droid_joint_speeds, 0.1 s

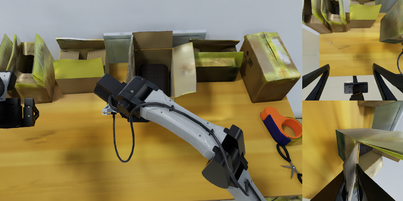R joints 53 134 137 -81 34 -36, 371 22 185, 56 -19 -81, 82 -3 57, 17. L joints 12 78 97 -83 7 10, 279 350 307, 45 -3 -89, 0 -100 3, 98. Camera -48 22 880, 52 -3 -85, -5 -100 0

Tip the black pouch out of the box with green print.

[0.07, -0.22, -0.52, 0.41, 0.22, 0.03, 0.96, 0.00, 0.00, 0.00, 0.00, 0.00, 0.00, 0.00]
